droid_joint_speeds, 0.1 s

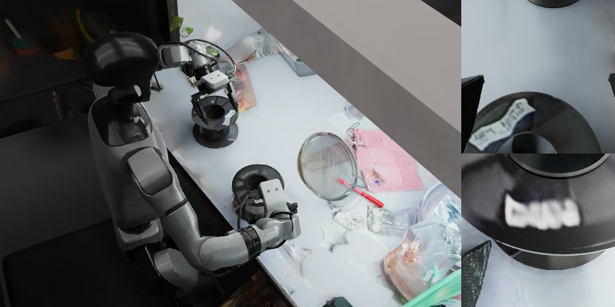R joints -19 -50 17 12 13 4 74, 257 -152 47, 8 75 -66, 99 -11 0, 82. L joints -30 62 -13 -21 -19 42 -74, 257 112 132, 11 -68 -72, -99 -12 -3, 82. Camera -149 -836 1199, 27 59 -76, 91 -42 0

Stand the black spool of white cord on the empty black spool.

[-0.03, -0.01, 0.01, 0.07, 0.03, -0.04, 0.02, 0.00, -0.58, -0.89, -0.80, 0.63, 0.36, -0.20, 0.12, 0.00]
